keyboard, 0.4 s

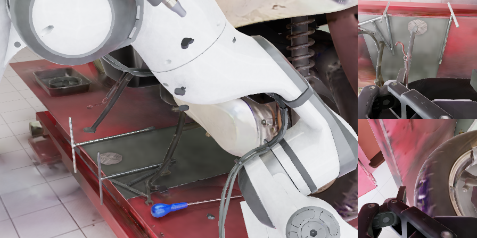R 251 514 777, 23 49 84, -21 -82 53, 89. L -387 255 1239, 41 89 22, -50 1 87, 88. Camera 642, 0 36 93, 100 0 0

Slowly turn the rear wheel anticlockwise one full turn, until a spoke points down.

esc
